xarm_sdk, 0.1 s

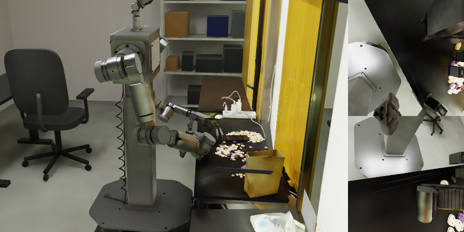R 274 -52 27, -46 14 -88, -57 -80 17, 124, tips -60 -28 152, -100 -166 147, -83 -197 140, -6 -90 64. L 315 143 24, -23 -44 -87, 97 -7 -23, 124, tips -62 51 146, -92 187 128, -77 223 117, -11 105 32. Base. Camera 396 -1788 856, -11 93 -34, 99 12 0
right.set_servo_cartesian([274.2, -52.1, 26.7, 168.9, 26.9, -40.3])
right.set_gripper_position(850)
right.move_thumb(-59.9, -28.1, 151.8)
right.move_index(-100.0, -165.7, 146.7)
right.move_middle(-83.2, -196.7, 140.2)
right.move_ring(-5.5, -89.9, 63.7)
left.set_servo_cartesian([315.4, 142.8, 24.0, -165.4, 26.3, 92.5])
left.set_gripper_position(820)
left.move_thumb(-61.6, 50.9, 145.8)
left.move_index(-91.6, 186.9, 127.7)
left.move_middle(-76.5, 223.1, 116.6)
left.move_ring(-11.3, 105.0, 31.5)
base.move(0.0, 0.0, 0.0)

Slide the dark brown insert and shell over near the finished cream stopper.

right.set_servo_cartesian([277.3, -55.1, 26.8, 168.8, 26.6, -36.2])
right.move_thumb(-60.0, -28.4, 151.8)
right.move_index(-100.4, -166.2, 146.6)
right.move_middle(-83.1, -196.6, 140.2)
right.move_ring(-5.5, -89.9, 63.8)
left.set_servo_cartesian([307.2, 154.7, 24.2, -165.0, 26.8, 87.2])
left.set_gripper_position(817)
left.move_thumb(-61.8, 50.2, 146.0)
left.move_index(-91.9, 187.4, 127.5)
left.move_ring(-11.1, 104.9, 32.2)
